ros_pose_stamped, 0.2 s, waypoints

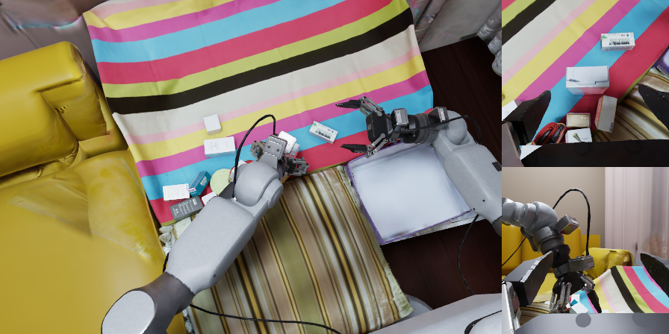R 503 -46 286, 24 92 32, 97 -26 0, 96. L 529 64 121, 38 -37 -85, -69 -72 1, 95. Camera 196 259 1363, 25 -8 -97, -32 -95 0
right_pose: {position: {x: 0.5032, y: -0.0465, z: 0.2858}, orientation: {x: -0.462, y: -0.355, z: -0.644, w: 0.496}}
right_gripper: {position: 0.0963}
left_pose: {position: {x: 0.5285, y: 0.0637, z: 0.1212}, orientation: {x: 0.893, y: -0.356, z: 0.255, w: 0.105}}
left_gripper: {position: 0.0952}

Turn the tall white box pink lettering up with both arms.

right_pose: {position: {x: 0.5035, y: -0.0455, z: 0.2814}, orientation: {x: -0.463, y: -0.358, z: -0.641, w: 0.497}}
right_gripper: {position: 0.0961}
left_pose: {position: {x: 0.5392, y: 0.0596, z: 0.1142}, orientation: {x: 0.893, y: -0.366, z: 0.241, w: 0.101}}
left_gripper: {position: 0.0941}
